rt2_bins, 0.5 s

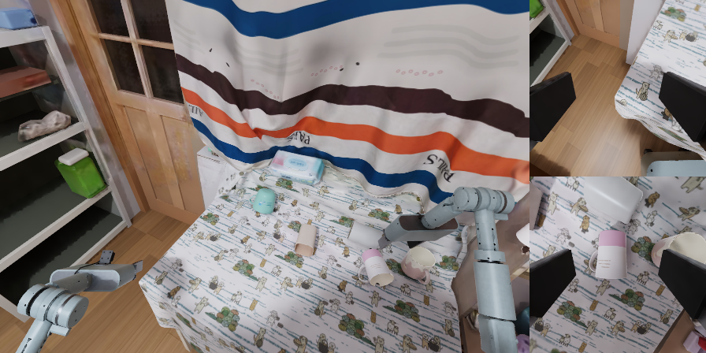R 587 -447 189, 30 1 -95, 2 -100 0, 88. L 544 396 147, 66 -1 -75, -2 -100 -1, 88. Base. Camera 121 -1 851, 77 -4 -64, -3 -100 3

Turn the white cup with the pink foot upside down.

0 128 128 128 128 128 128 1 128 128 128 128 128 128 0 142 125 132
